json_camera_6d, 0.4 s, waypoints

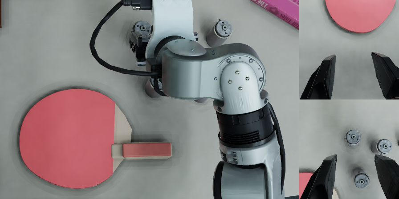R 5 -87 666, -22 -35 91, 98 -9 20, 46. L -230 51 619, 33 9 94, 30 94 -19, 45. Camera 733, 16 -25 -96
{"right": {"position": [0.005, -0.087, 0.666], "rotation": [-0.012, -0.932, -0.362, 0.976, -0.090, 0.198], "gripper": 0.046}, "left": {"position": [-0.230, 0.051, 0.619], "rotation": [0.897, -0.343, -0.280, 0.298, 0.935, -0.190], "gripper": 0.045}}

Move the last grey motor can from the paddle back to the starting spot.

{"right": {"position": [0.004, -0.086, 0.666], "rotation": [-0.012, -0.934, -0.357, 0.975, -0.090, 0.201], "gripper": 0.047}, "left": {"position": [-0.230, 0.051, 0.619], "rotation": [0.897, -0.341, -0.281, 0.297, 0.936, -0.190], "gripper": 0.045}}
